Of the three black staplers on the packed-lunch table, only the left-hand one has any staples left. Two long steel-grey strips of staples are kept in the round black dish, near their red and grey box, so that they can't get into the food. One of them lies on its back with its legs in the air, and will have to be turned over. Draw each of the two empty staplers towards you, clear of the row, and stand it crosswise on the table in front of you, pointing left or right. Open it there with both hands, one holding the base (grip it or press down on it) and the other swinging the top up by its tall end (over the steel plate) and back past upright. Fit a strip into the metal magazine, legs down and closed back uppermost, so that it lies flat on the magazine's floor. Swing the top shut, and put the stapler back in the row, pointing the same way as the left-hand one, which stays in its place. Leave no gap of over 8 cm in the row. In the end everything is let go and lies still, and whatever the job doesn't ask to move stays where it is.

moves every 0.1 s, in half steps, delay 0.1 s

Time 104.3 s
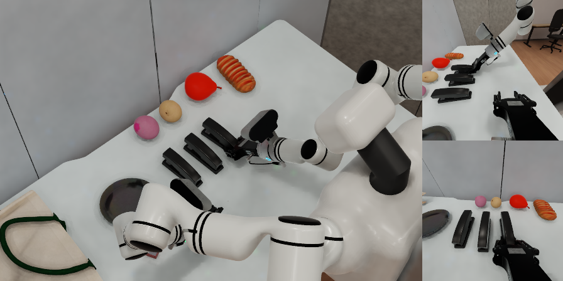C556 R508858492443565551567500574031e587767471 L506848432558564549565500424047e472746374

hold
hold
hold
hold
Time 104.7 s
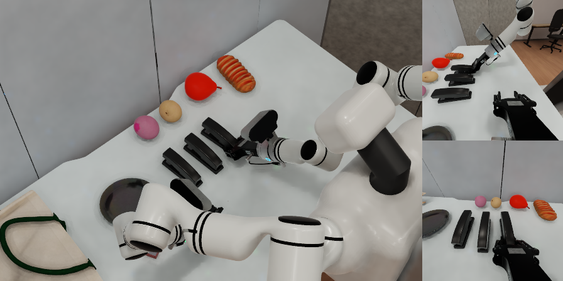C556 R508858492443564552567500574031e587768471 L506848432558564549565500424047e472746374

hold
R502502500500502500517
R502502500500502500517
R502502500498500500514
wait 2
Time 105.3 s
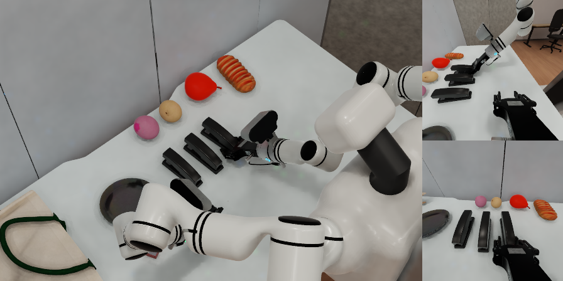C556 R508858492443564551567500574046e587768471 L506848432558564549565500424047e472746374

hold
hold
R509494493
R516488486
R532472474
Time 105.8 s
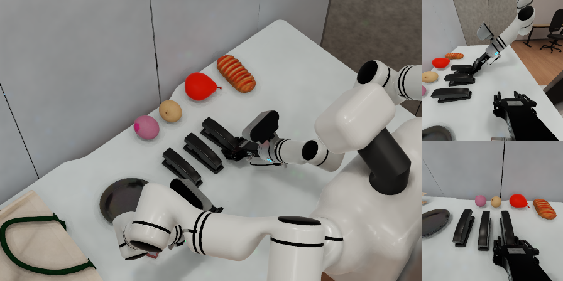C556 R509858490443565551567501574047e588767472 L506848432558564549565500424047e472746374

R545460466
R547444466500502498500
R542430469497502496500
R529440482
